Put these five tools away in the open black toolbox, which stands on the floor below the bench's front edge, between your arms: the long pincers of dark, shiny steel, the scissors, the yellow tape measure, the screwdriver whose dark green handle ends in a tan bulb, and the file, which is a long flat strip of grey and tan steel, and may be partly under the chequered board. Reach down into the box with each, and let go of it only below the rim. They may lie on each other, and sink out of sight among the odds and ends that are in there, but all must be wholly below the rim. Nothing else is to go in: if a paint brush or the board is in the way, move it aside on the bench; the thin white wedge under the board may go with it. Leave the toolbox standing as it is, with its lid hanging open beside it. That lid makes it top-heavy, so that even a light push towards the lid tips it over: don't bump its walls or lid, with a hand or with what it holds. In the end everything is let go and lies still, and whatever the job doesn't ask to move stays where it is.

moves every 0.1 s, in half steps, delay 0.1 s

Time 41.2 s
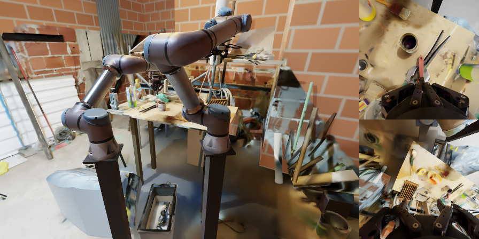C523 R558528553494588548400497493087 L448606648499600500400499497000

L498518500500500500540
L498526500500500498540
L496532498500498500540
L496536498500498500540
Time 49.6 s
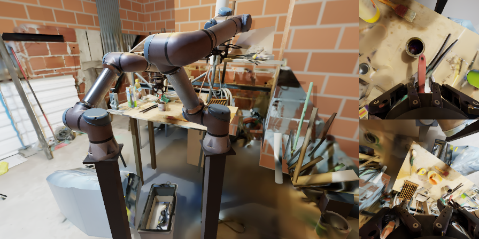C523 R558528553494588548400497493087 L455610642500600500400500495044

L538502482
L538502482
L540502480
L542504480
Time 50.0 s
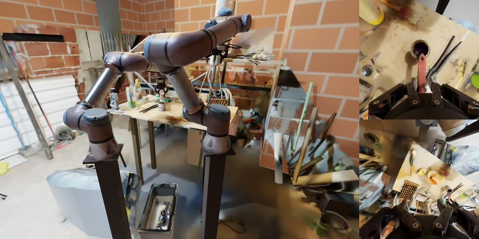C523 R558528553494588548400497493087 L460609640500600500400500495044

L544504480
L544504480
L546504480
L538504484
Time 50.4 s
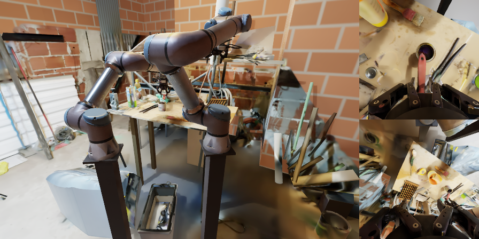C523 R558528553494588548400497493087 L466610637500600500400500495044

L538506484
L538508486
L542508486
L544510486
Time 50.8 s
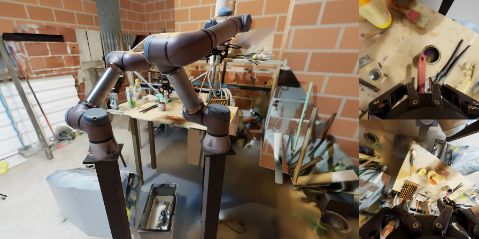C523 R558528553494588548400497493087 L470610636500600500400500495044

L546512488
L546514488
L548516488
L540516490
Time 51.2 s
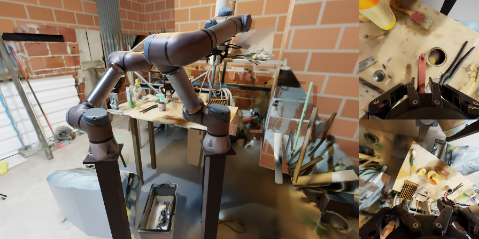C523 R558528553494588548400497493087 L476610634500600500400500495044

L536522492
L534528494
L534534494
L534540494
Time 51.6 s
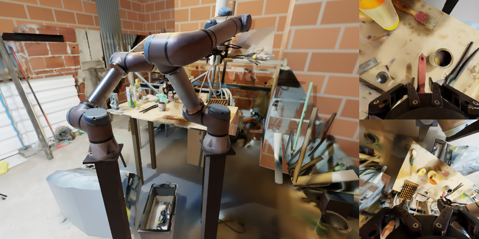C523 R558528553494588548400497493087 L480612633500600500400500495044

L534542494
L534542496
L534544496
L528546496
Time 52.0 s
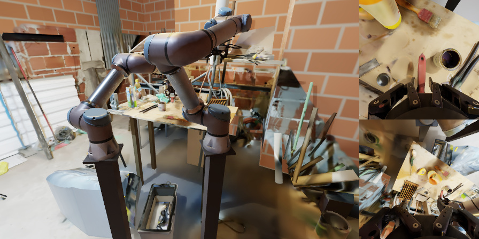C523 R558528553494588548400497493087 L484616633500600500400500495044

L520550496
L514554498
L510556498
L506560496
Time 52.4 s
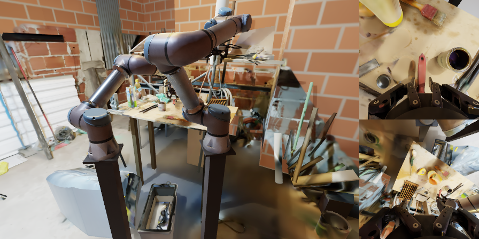C523 R558528553494588548400497493087 L487621633501600500400501495044

L504560496
L504560496
L502552496
L502544498
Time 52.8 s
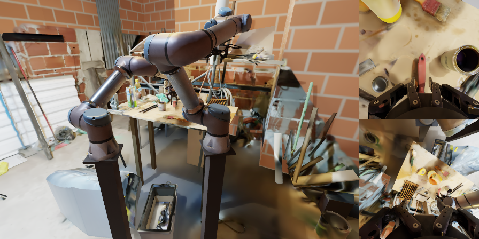C523 R558528553494588548400497493087 L487627632501600500400501495044

L500536498
L500530498
L498528498
L498524496
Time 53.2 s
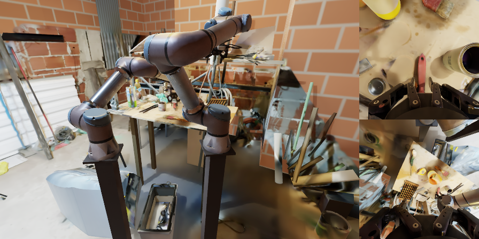C523 R558528553494588548400497493087 L488629632501600500400501495044

L498520496
L498516496
L498514498
L498512498500500500526
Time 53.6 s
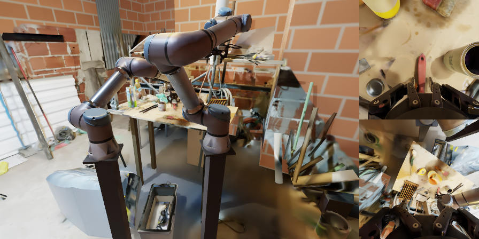C523 R558528553494588548400497493087 L487631632501600500400501495044

L498510498500500500526
L500508498500500500526
L500504498500500500526
L500502500500500500526
